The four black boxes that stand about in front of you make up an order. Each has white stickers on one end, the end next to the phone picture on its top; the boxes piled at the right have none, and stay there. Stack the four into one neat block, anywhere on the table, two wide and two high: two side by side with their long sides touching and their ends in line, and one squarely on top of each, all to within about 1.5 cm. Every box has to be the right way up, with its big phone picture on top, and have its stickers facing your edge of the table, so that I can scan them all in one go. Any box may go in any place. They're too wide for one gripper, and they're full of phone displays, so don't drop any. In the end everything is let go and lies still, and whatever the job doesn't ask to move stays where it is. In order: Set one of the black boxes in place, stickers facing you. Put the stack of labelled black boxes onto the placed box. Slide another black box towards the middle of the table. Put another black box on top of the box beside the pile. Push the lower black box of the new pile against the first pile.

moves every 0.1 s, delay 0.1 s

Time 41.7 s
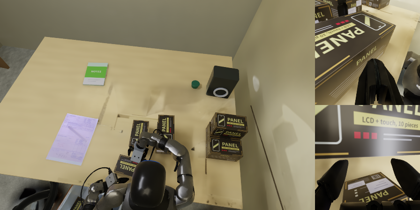C559 R473766327469590470406477526066e529718319 L468765300587533537541491409000e431730243

R493503478497495501500e498500500 L501499513502498499500
R490502473495492502500 L500495514504497499500
R490499475494492503500 L500492514505496499500
R490496476494492504500 L500490513505496498500
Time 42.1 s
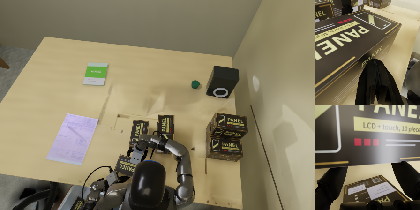C559 R473767326470591471406477526066e529718319 L468766301587533536541491409000e431732244

R491487477494492504500 L500481511505496498500
R492478478495492503500 L500473510505497498500
R492464482494496503500 L497459513509496499500
R492456486494500503500 L494450516513494499500
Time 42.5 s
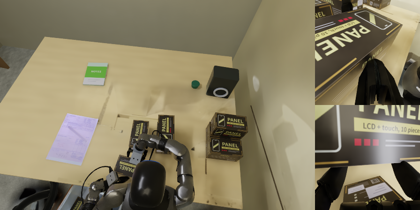C559 R473763324470591470406478525066e530716320 L468763300587534536541489410000e430729243

R491450489492506504500 L489444520516493499500
R491448492491510505500 L486442523518492500500
R492454494491514505500 L485447526519494500500
R492460495491515506500 L485454527519495500500
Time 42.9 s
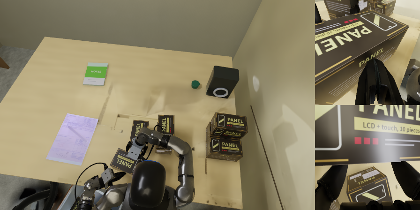C559 R472748327465589471411478539066e532708320 L464748304585531543546500411000e429722242

R493470496492515505500 L487464529518497500500
R493474497493515506500e506484497 L488470530517498499500
R493480499494515506500e506486497 L489477531516501499500
R493485499495514506500 L491480532515504499500
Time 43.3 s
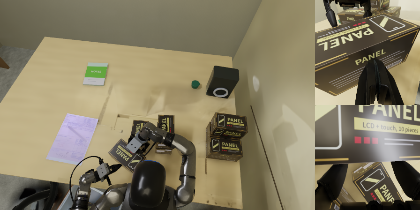C559 R474738331456587477425478562066e535703319 L461738312584525548546514412000e425722246

R494491500496514505500 L494485533514507499500
R495492501497514505500 L497488533513509498500
R496493502498513505500 L499490534511511498500
R496493503499513505500 L501492535510512499500
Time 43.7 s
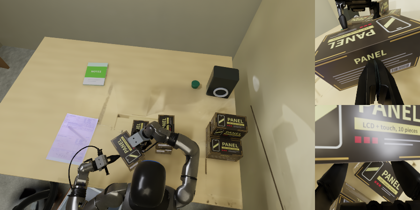C559 R477737337449585488445478581066e539700318 L459736322589519542537525411000e420726259

R497493506500513504500 L504492537509513501500
R497493507500513503500 L505493538508513501500
R497492509501512503500 L509494539507513503500
R497492510501512503500 L511495539506513504500
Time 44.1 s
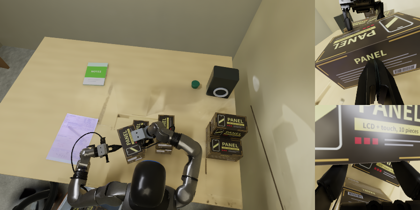C559 R481737344448586502468479592066e541699317 L460736335594518528522532408000e418729277

R497492512502511503500 L514497540506510506500
R496492513502510502500 L516498539506507507500
R491491506502504503500 L513499527505504505500
R491491507502503502500 L515498527506501503500
